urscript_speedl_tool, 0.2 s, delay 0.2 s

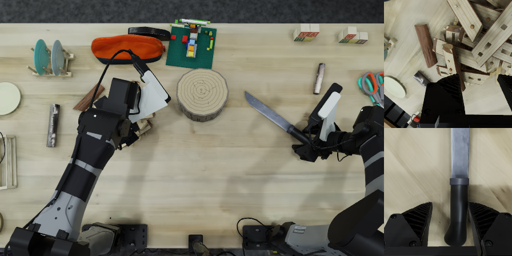R 342 838 127, -42 88 22, 61 10 79, 55. L -224 762 168, -28 92 26, 57 38 -73, 61. Camera 870, 0 98 19, 100 0 0

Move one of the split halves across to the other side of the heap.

speedl(in_tool([0.005, -0.001, -0.163, 0.01, 0.02, 0.00]), a=5) # right
rq_move(102) # right
speedl(in_tool([-0.023, -0.211, 0.097, -0.65, -0.11, -0.29]), a=5) # left
rq_move(100) # left
